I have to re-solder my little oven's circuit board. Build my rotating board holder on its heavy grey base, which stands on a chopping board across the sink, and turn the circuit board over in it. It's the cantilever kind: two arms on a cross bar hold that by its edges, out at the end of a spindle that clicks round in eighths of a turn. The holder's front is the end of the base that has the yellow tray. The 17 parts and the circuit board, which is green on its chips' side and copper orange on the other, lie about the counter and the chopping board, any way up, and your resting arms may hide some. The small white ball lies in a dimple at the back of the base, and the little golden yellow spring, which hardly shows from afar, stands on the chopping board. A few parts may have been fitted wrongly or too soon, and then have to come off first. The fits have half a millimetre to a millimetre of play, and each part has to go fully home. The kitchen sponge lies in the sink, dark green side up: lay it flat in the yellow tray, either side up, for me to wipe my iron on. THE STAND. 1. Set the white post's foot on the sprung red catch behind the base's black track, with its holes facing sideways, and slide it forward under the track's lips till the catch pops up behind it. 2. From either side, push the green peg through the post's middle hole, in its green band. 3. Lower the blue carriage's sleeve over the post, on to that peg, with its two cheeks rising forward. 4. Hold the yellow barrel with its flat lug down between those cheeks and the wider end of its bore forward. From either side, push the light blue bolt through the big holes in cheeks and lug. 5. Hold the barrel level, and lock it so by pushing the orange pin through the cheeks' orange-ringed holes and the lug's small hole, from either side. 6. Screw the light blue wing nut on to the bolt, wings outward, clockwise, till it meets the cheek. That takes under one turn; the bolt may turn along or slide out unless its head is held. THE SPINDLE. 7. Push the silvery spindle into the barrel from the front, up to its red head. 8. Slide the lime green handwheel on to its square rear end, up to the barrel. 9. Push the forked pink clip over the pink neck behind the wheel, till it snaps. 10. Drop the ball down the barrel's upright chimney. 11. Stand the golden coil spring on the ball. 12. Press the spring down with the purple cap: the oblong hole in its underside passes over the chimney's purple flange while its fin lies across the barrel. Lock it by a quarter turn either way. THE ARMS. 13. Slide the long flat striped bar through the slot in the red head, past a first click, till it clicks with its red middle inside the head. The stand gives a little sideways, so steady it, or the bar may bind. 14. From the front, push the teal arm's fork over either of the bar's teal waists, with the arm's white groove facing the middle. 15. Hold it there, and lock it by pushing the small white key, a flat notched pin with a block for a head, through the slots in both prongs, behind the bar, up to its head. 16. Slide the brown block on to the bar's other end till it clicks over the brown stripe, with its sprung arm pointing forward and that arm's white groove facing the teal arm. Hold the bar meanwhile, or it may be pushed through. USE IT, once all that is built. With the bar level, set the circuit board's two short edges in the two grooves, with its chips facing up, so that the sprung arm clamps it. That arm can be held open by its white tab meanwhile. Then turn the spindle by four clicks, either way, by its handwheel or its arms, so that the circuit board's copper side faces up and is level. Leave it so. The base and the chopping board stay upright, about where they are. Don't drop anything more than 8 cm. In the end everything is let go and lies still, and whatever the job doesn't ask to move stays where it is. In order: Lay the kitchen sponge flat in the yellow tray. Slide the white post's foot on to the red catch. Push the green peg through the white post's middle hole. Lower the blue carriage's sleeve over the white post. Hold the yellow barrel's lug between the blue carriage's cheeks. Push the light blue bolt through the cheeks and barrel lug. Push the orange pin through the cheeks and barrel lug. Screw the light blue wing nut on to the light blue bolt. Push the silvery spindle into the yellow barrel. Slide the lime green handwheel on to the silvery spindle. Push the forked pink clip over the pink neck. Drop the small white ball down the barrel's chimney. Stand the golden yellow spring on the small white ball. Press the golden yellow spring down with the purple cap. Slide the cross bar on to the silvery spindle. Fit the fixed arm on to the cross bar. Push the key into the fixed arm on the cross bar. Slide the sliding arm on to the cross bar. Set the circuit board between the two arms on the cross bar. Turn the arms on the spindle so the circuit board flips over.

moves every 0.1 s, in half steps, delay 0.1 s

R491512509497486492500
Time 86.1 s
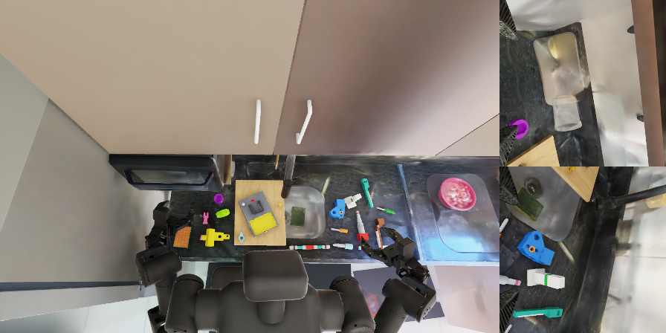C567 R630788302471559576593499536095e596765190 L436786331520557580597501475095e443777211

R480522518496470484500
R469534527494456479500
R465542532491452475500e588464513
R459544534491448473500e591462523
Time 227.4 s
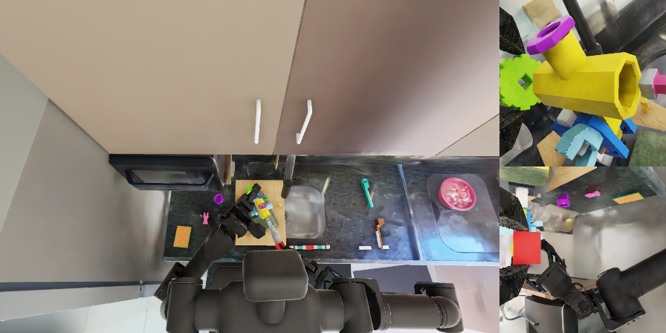C567 R538786283419502559500400502040e648724231 L511790347528561574437570467066e440780238

R492502521
R487500531
R482500540
R481498546
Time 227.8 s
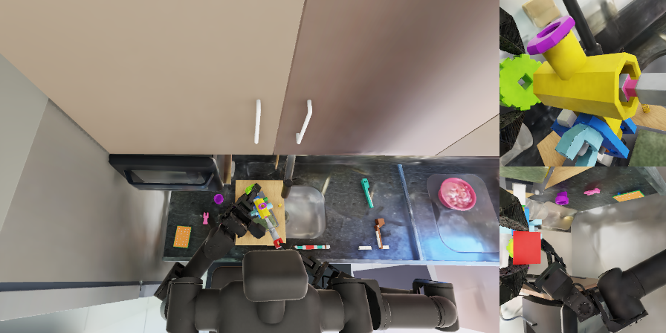C567 R536787289419501559500400502040e648727232 L511790347528561574437570467066e440780238

R481498546
R484498538
R487498529
R493498515
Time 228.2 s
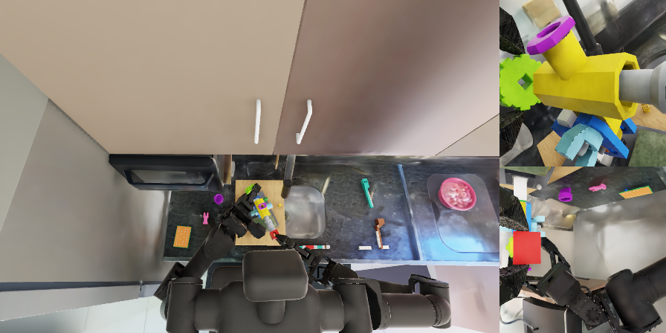C567 R532787296419501559500400502040e647731234 L511790347528561574437570467066e440780238

R498498504
hold
hold
R498502502
R499502506
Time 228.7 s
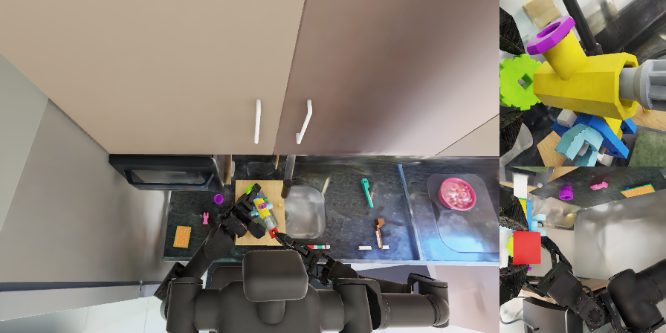C567 R532786297419500558501400501040e646732234 L511790347528561574437570467066e440780238

R497502508
R497502508
R497502508
R497500508
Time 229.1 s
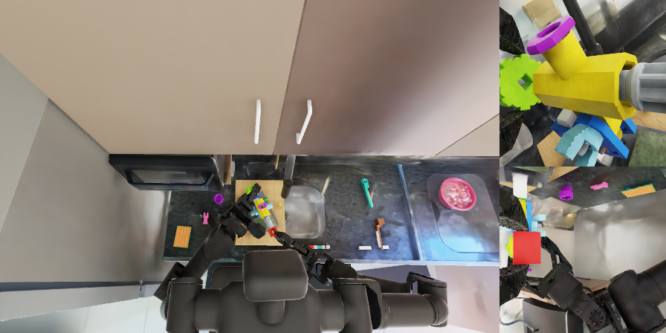C567 R531787299419500558501400501040e646732234 L511790347528561574437570467066e440780238

R497500508
R497500508
R497500506
R497500506
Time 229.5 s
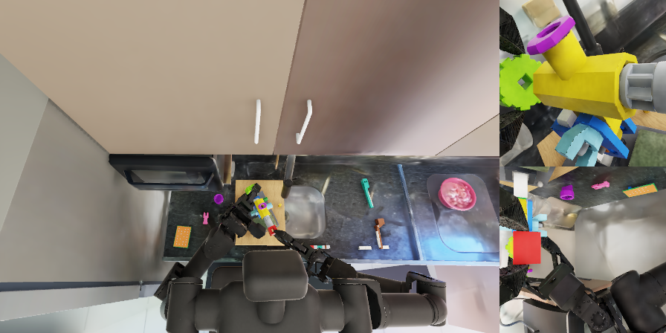C567 R531787300419500558501400501040e646733235 L511790347528561574437570467066e440780238

R497500506
R497500508
R497500508
R497500506
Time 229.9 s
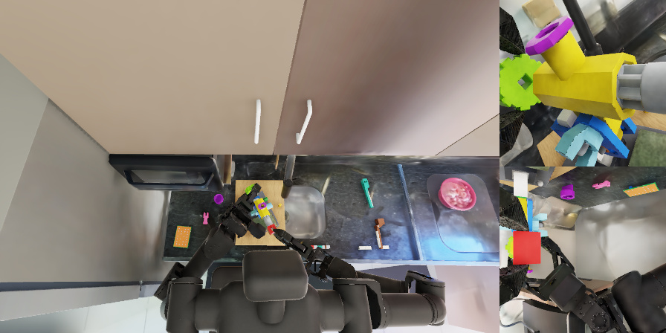C567 R530787301419500558501400501040e645734235 L511790347528561574437570467066e440780238

R497500506
R497500508
R497500508
R497500508
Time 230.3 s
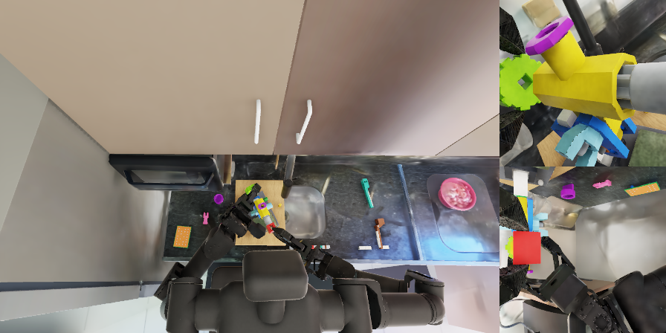C567 R530787303419500558501400501040e645735235 L511790347528561574437570467066e440780238

R497500506
R497500506
R497500508
R497500508
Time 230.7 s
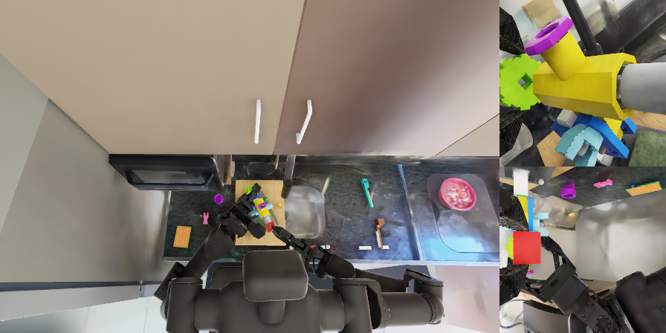C567 R529787304419500558501400501040e645736236 L511790347528561574437570467066e440780238

R497498508
R497500506
R497500506
R497500508
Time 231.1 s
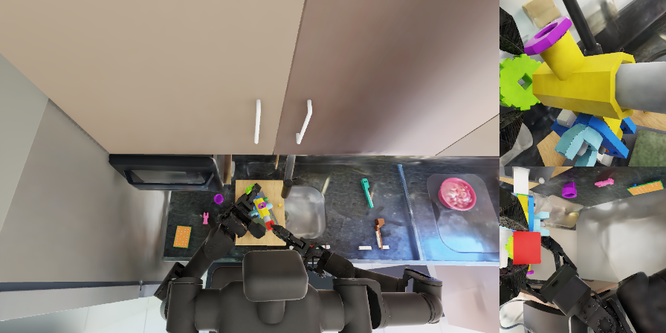C567 R528787305419500558500400501040e644736236 L511790347528561574437570467066e440780238

R497498508
R497500508
R497500506
R497500508
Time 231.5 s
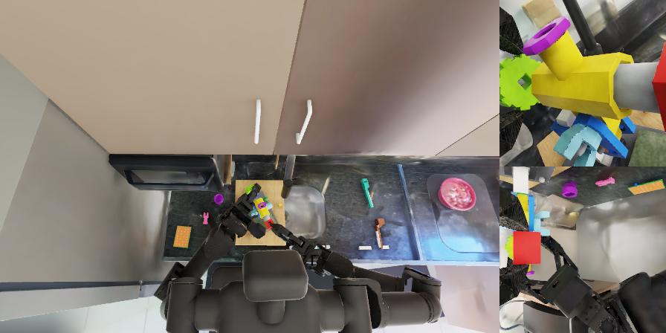C567 R528787307419500558501400501040e644737237 L511790347528561574437570467066e440780238

R497500508
R497500508
R497500508
R497498506
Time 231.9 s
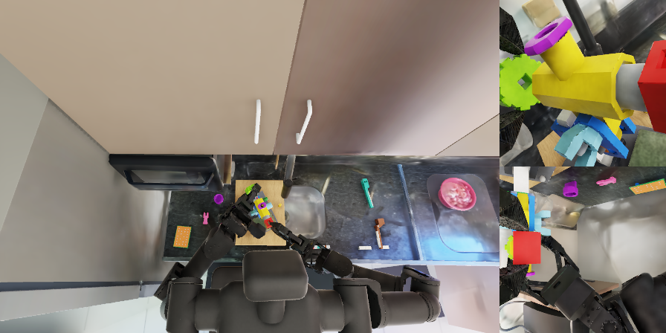C567 R527787308419500558501400501040e643738237 L511790347528561574437570467066e440780238

R497500508
R497500510
R500500500
R500500500
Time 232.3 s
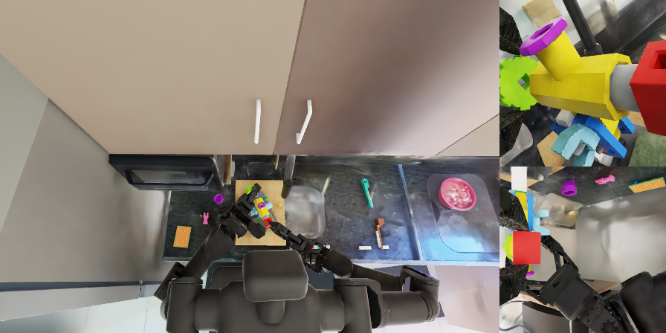C567 R526787308419500558501400501040e643739237 L511790347528561574437570467066e440780238

hold
hold
hold
R502500502498500500490
R502500502496502498490
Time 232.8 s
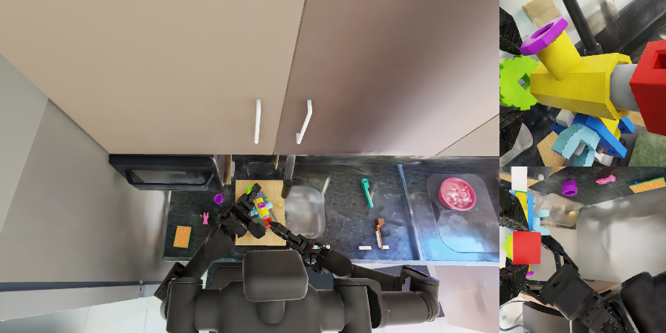C567 R526787308419500558501400502040e643739237 L511790347528561574437570467066e440780238

R502500502494502503490
R500498504495500509490
R497500506493500515490
R497502508492502519490
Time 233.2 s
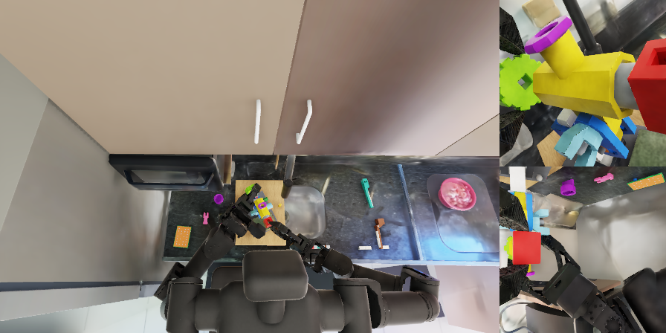C567 R527787309419498559506400506040e643739237 L511790347528561574437570467066e440780238

R495502509497502508490
R495500509502500496490
R497500508505498485490
R498500504508498479490
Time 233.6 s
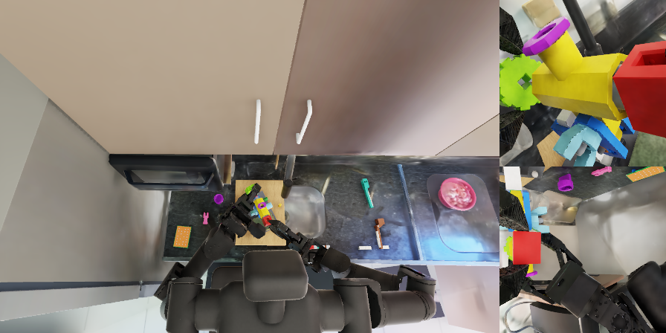C567 R526787310419497559508400506040e642741238 L511790347528561574437570467066e440780238

R500498504510500477490
R500498504508500479490
R499498506507500485490
R499498508505500489490
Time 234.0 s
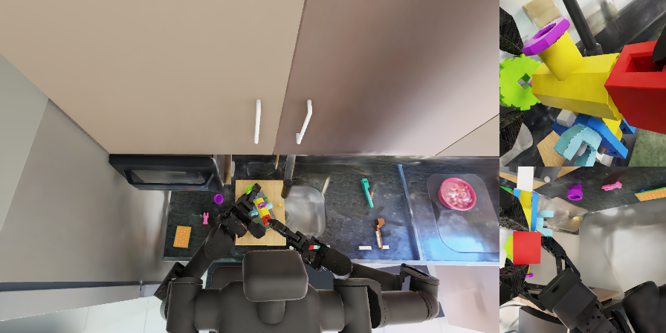C567 R525787311419506559492400499040e643739238 L511790347528561574437570467066e440780238

R501498506500500498490
R502500504496500504490
R502500504493500515490
R500500504492502521490
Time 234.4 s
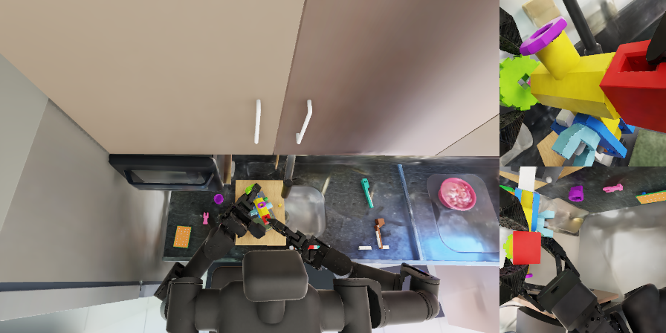C567 R525787311419505558495400501040e643739238 L511790347528561574437570467066e440780238

R499500506495502513490
R498502504
R500500504
R500500504
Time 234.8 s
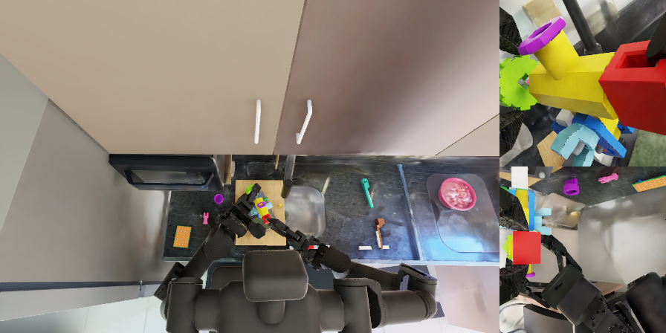C567 R525787311419501559501400503040e642740238 L511790347528561574437570467066e439780238

hold
R502500502
R500500500
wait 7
L504498496500506502490
L507498491500514504490
L504496496500510504490
L496494502
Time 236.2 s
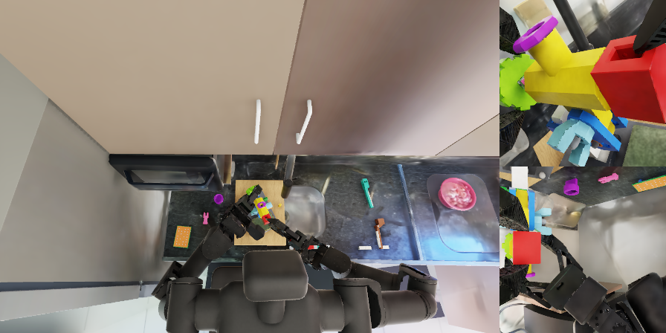C567 R525787311419501559501400503040e642740238 L512790346532561572434569471066e437779239

hold
hold
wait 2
L502498496
L505498491502500498490
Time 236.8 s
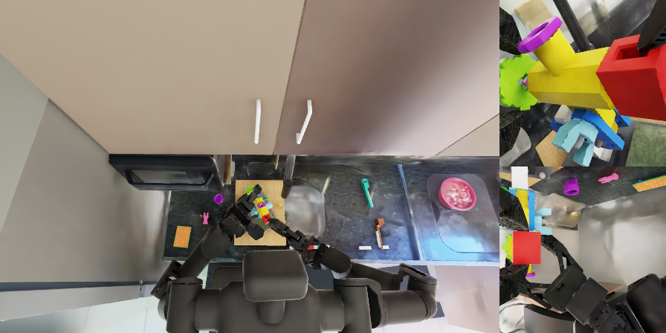C567 R525787311419501559501400503040e642740238 L512790346531561573434569471066e437779239

L507500489
L507504485
L507502485
L509502485
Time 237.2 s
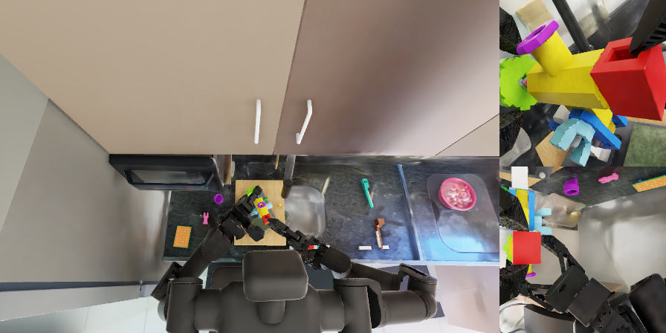C567 R525787311419501559501400503040e642740238 L512789345531560573434569471066e437779237

L512500483
L514500480
L500500500500500500490
L500500500
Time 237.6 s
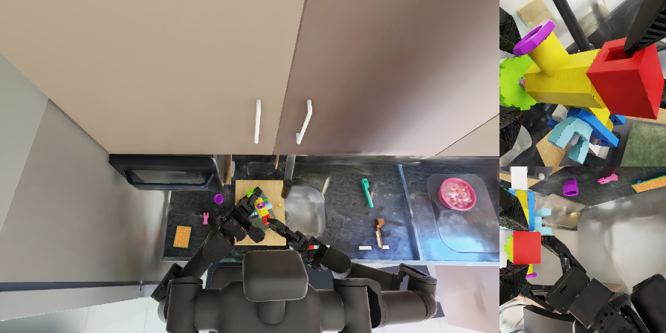C567 R525787311419502559501400503040e642740238 L512790344530561574434569470066e437779236

hold
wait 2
L502500496
L505500491
L507500487
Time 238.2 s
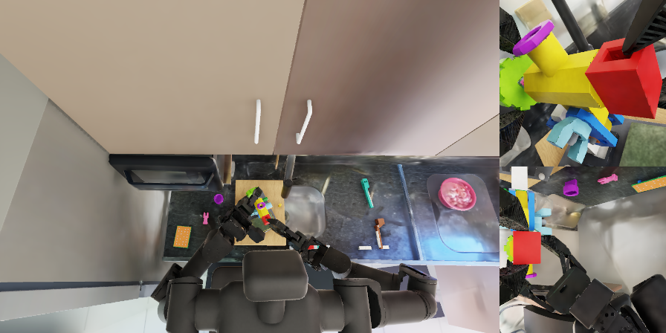C567 R525787311419502559501400503040e642740238 L512790343530561574434569471066e437779236

L509498485
L507498485
L507498487
L507498487
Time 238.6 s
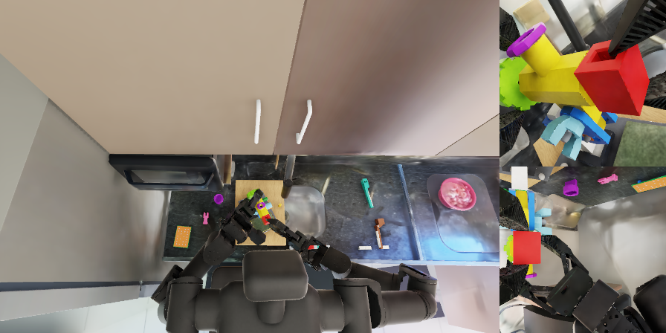C567 R525787311419502559501400503040e642740238 L513790341531561573434569471066e437779235

L507498487
L500500500
L500500500
R500498504 L500500502
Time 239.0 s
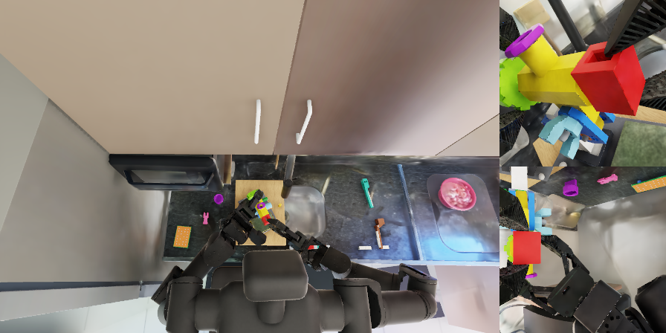C567 R525787311419502559500400503040e642740238 L513789341531561573434569470066e437779234

hold
hold
L504502498502498502490
L510502497504496504490
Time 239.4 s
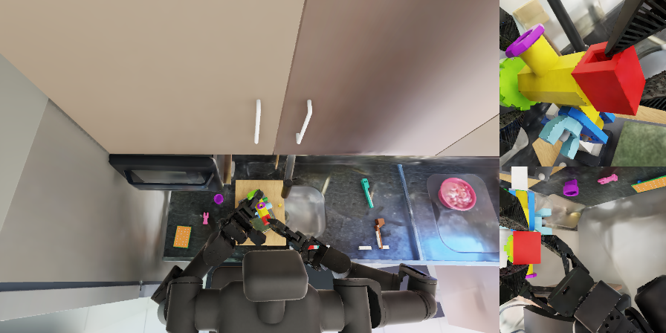C567 R525787311419502559500400503040e642740238 L513789341530560574433569471066e438779234

L512502495
L511502491
L513502485
L512502483
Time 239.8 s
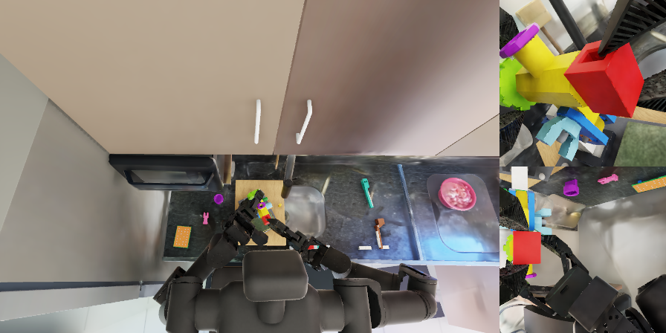C567 R525787311419502559500400503040e642740238 L513789341527559576433568470066e439780233

L516502480
R500498504 L500500500500500500490
R500498504
R500498504
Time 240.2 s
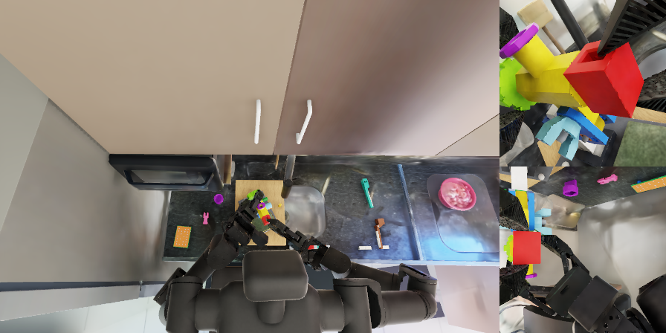C567 R525787311419502559500400503040e642740238 L513789341527559576434568470066e439780233

R500498504
R500496504
R500496504 L506502501498502498490
R500498504 L508504503496506496490
L506504501497504494490
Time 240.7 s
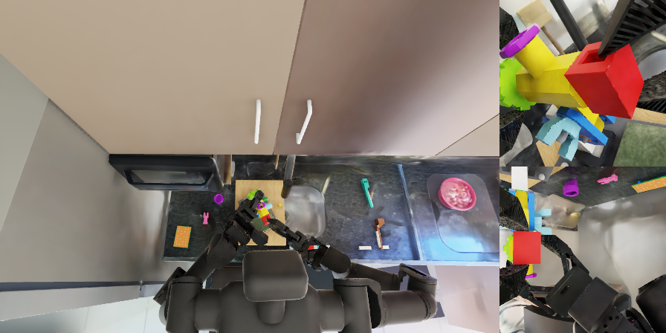C567 R525787311419502559500400503040e642740238 L514789341529560575434569470066e439780233

L502504500502502496490
L504504496503500494490
L505504493503500492490
L507504491500500496490
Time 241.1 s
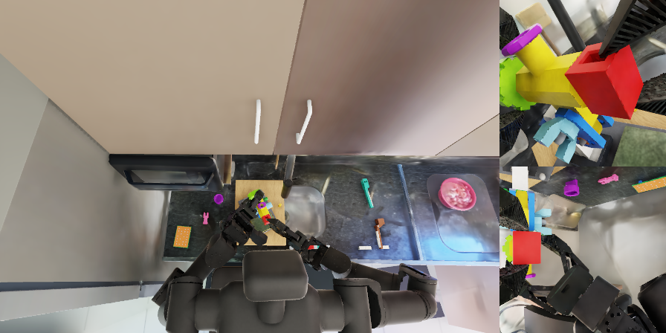C567 R525787311419502559500400503040e642740238 L514789341531557576437572472066e438779232

L507504491
L507504491496502504490
L507504493495502509490
R500496502 L509502493495502511490
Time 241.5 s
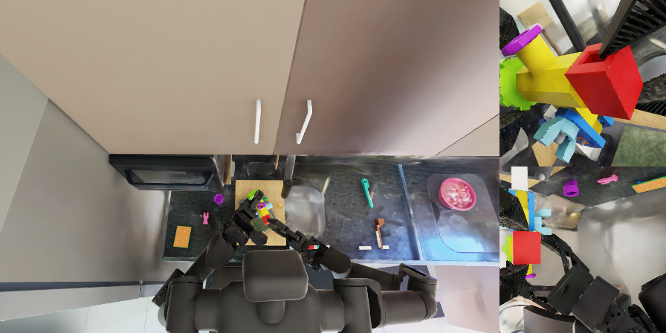C567 R525787311419502559500400503040e642740238 L514790340530559575435570471066e439779233

R500496502 L508502495495502509490
L507502493497502506490
L505502493496502504490
L505502493
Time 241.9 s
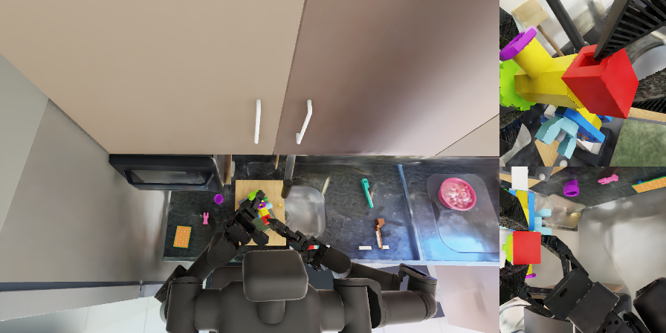C567 R525787311419502559500400503040e642740238 L514790340527562574432566469066e440780235

L505502493500502498490
L505502493503502494490
L505504493503500492490
L505504493503500490490
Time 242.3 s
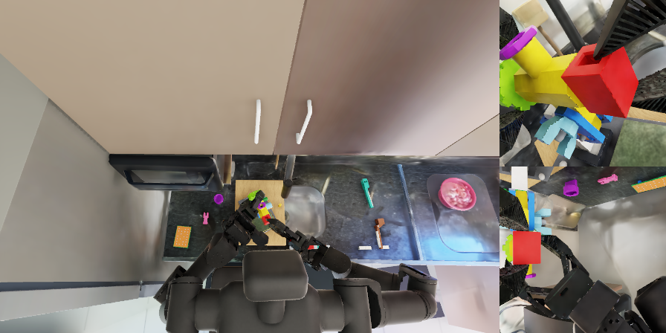C567 R525787311419502559500400503040e642740238 L515789340529560575433568470066e439780234

L504504498503500490490e484494485
L502504498e487496495
L503504494498500500490
L505504493496500504490
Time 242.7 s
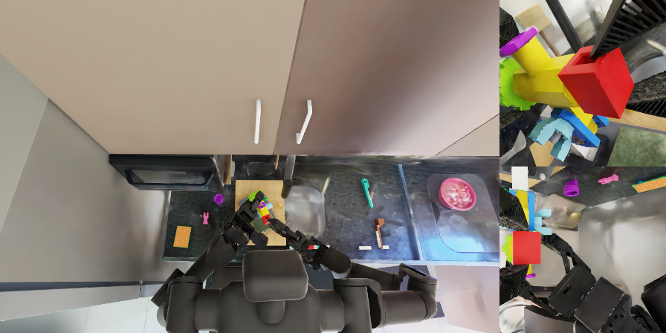C567 R525787311419502559500400503040e642740238 L515789339531558576436572471066e438779232

L505504493497502506490
L504502498
L504502498
L504504496
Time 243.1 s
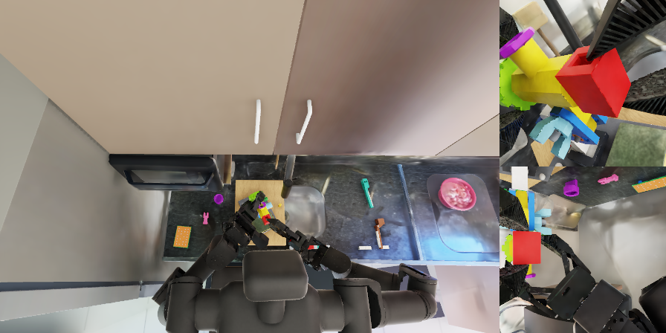C567 R525787311419502559500400503040e642740238 L515789339530560575434569471066e438779233

L504504496
L500500500
hold
hold
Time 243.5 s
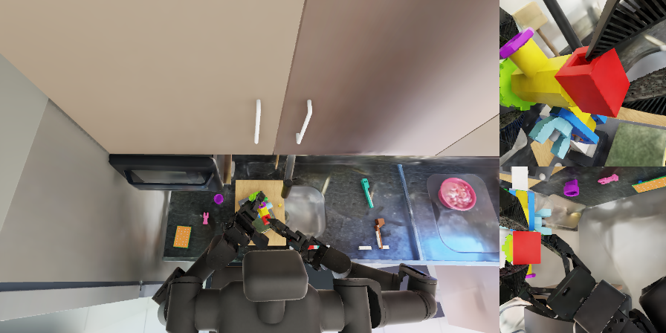C567 R525787311419502559500400503040e642740238 L515789339530560574434569471066e438779233

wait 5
L502500496
L503500492
L505500489
L507500487
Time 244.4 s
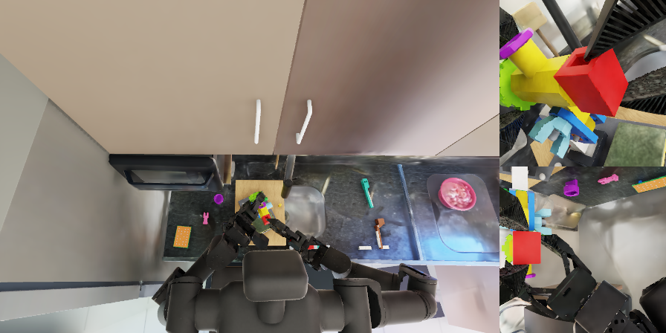C567 R525787311419502559500400503040e642740238 L516789338530560574434569471066e438779233

L507500485
L507500485
L507502489
L507502491
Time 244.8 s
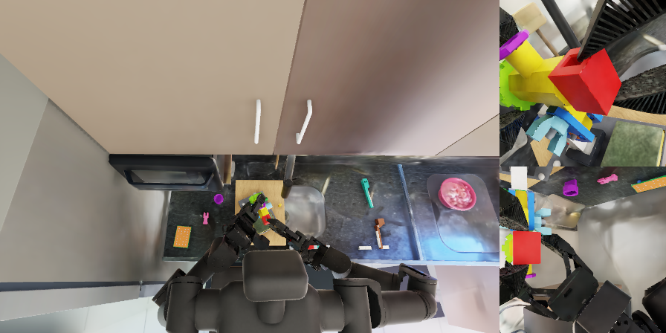C567 R525787311419502559500400503040e642740238 L516789337529559575434569471066e438779232

L507502491
L507502491
L507502491
L507502491
L507502491
L507502491
L507502493500502500514
L507502493500502500512
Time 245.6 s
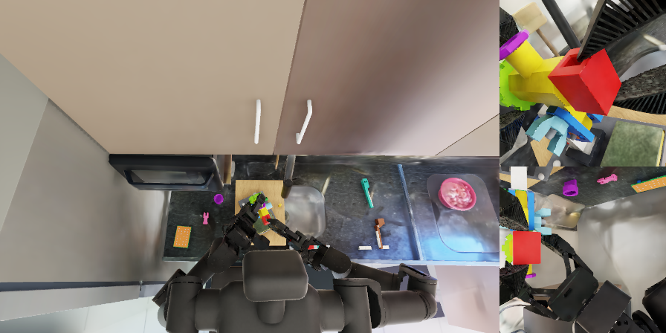C567 R525787311419502559500400504040e642740238 L516789337529559575434569471066e438779231

L507502491500502498511
L502500496500500498505
hold
hold
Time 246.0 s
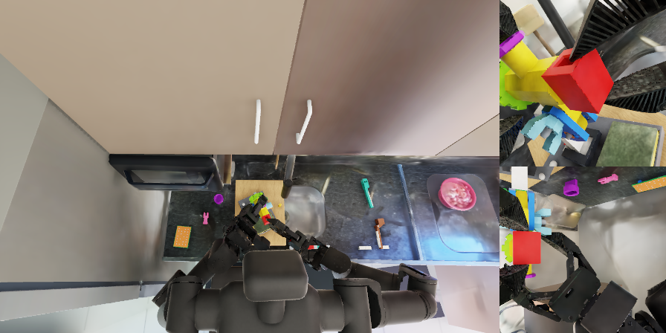C567 R525787311419502559500400503040e642740238 L517789336530559575434570471077e438779230

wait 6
L495486488
L489474475
L486462461
L481456456
